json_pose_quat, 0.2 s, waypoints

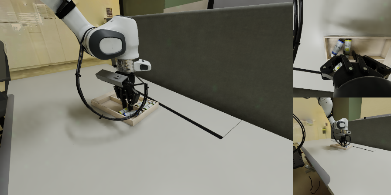R 666 -28 26, -1 1 -100, -20 98 1, 35. Camera 388 -505 353, 56 69 -46, 77 -64 -1
{"arm": {"position": [0.666, -0.028, 0.026], "rotation": [0.005, 0.098, -0.995, -0.004], "gripper": 0.035}}

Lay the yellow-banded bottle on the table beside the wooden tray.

{"arm": {"position": [0.665, -0.031, 0.020], "rotation": [0.001, 0.087, -0.996, 0.002]}}
